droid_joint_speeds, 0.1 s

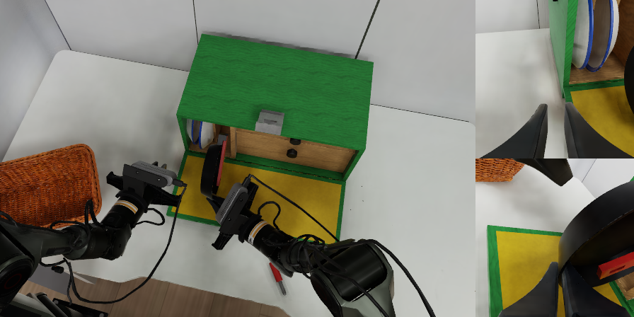R joints 44 122 -46 -18 -56 -24, 317 70 88, 49 82 -30, 83 -34 44, 3. L joints -25 93 -19 -24 -47 11, 350 200 127, 89 -13 -44, -14 -99 0, 14. Camera 12 -48 990, 42 8 -91, 20 -98 0

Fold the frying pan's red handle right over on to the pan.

[-0.06, 0.03, -0.10, -0.09, 0.06, 0.05, 1.00, 0.00, 0.00, 0.00, 0.00, 0.00, 0.00, 0.85]
